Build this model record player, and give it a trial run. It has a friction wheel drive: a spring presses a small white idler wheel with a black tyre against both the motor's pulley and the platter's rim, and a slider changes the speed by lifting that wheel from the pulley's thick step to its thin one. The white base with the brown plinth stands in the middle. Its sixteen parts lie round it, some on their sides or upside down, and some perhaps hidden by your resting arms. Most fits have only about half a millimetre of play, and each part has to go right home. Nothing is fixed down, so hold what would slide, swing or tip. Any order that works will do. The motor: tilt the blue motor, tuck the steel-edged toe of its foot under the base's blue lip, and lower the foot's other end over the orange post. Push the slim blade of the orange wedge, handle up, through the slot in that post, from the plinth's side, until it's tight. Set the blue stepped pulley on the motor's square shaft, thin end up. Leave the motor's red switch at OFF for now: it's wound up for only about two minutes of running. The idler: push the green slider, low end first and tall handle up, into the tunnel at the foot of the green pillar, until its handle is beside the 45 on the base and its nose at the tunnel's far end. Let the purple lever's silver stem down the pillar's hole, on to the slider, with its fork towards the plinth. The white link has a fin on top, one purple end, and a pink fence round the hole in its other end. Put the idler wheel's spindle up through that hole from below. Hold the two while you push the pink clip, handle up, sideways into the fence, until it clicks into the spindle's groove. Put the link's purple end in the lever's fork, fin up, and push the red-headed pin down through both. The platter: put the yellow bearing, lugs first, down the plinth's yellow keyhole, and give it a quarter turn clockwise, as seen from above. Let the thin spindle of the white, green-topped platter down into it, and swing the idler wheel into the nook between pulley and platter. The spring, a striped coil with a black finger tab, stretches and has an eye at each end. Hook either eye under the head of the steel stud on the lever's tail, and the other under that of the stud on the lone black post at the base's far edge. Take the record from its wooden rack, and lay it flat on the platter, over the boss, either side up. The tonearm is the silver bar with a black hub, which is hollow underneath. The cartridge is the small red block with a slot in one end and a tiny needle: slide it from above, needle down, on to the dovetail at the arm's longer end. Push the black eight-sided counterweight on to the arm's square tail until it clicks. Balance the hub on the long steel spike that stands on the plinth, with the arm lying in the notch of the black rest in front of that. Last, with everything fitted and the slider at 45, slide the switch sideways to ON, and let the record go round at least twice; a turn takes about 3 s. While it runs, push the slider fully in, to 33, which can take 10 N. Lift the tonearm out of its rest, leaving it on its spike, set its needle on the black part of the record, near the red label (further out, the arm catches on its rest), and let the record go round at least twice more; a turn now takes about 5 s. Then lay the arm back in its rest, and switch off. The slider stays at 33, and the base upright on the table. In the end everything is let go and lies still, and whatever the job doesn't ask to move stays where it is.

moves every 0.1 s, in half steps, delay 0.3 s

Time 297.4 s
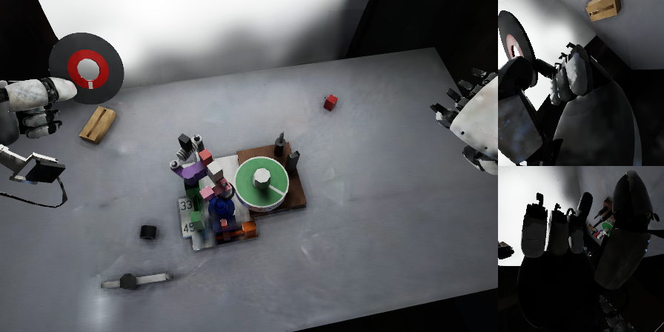C565 R582605314478596515564526427035 L430602334553481582441561553002

L557486472511512467500
L559488471509508465500
L563490469509506465500
L568494468508504463500
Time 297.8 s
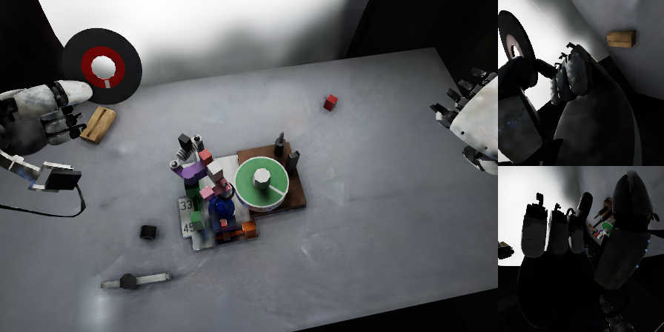C565 R582605314478596515564526427035 L439598330552465577459569559002

L572498466506504462500
L572502468503498464500
L570502468503494464500
L574504469499488464500
